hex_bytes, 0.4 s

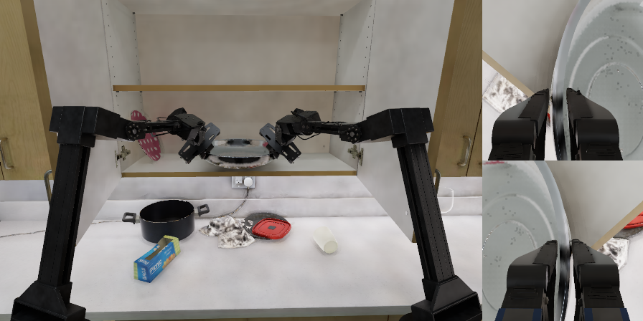R 115 216 921, -4 59 80, 68 60 -41, 9. L -127 213 911, 0 59 81, 66 -60 44, 12. Camera 628, 0 25 97, 100 0 0

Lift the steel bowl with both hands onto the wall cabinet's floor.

89B768A4F800800800FFF89B89DA49800800800FFF
